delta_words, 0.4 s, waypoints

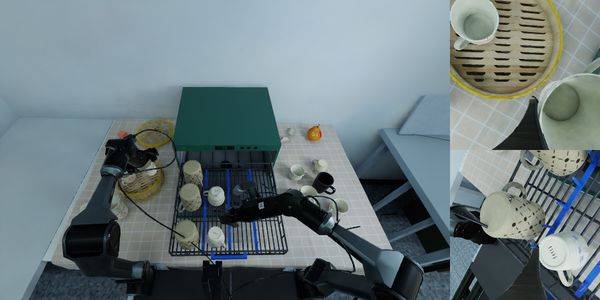R 28 658 247, -69 72 8, 65 57 50, 68. L -310 681 466, -3 93 37, 82 -18 54, 64. Camera 897, 1 78 62, 100 -2 0

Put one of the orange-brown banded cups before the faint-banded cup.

R right 24 up 63 away 45 tipnear 23 cw 27 tipleft 24 L right 114 up 58 near 62 tipaway 4 ccw 6 tipright 28 close 11
